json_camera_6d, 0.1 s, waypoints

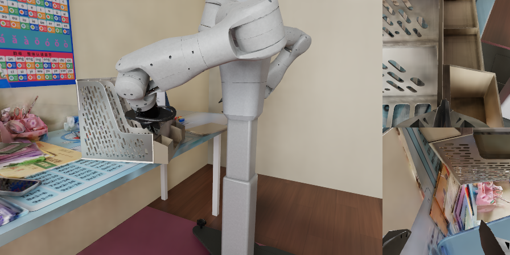R 158 -106 1336, -85 36 -39, -32 -93 -16, 53. L -118 16 859, 10 56 82, 99 3 -15, 4. Camera 306, 0 -97 -22
{"right": {"position": [0.158, -0.106, 1.336], "rotation": [0.426, 0.009, -0.905, -0.321, -0.933, -0.160], "gripper": 0.053}, "left": {"position": [-0.118, 0.016, 0.859], "rotation": [0.110, -0.826, 0.553, 0.989, 0.034, -0.146], "gripper": 0.004}}

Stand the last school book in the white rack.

{"right": {"position": [0.213, -0.076, 1.384], "rotation": [0.240, 0.160, -0.958, -0.255, -0.941, -0.221], "gripper": 0.052}, "left": {"position": [-0.118, 0.017, 0.859], "rotation": [0.113, -0.825, 0.554, 0.987, 0.030, -0.155], "gripper": 0.000}}
